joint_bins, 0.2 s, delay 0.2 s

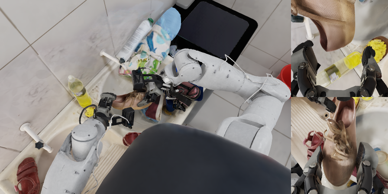R joints -110 -24 121 -125 -2 -20 58, 365 -258 169, 46 63 -63, 70 -69 -18, 67. L joints 9 -76 -7 -90 99 -38 -13, 449 -173 150, 32 -71 -63, -29 56 -78, 85. Camera 152 -14 892, 24 -34 -91, -81 -58 0

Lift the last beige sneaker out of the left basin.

121 115 145 128 127 124 138 56 141 137 128 117 108 145 102 182
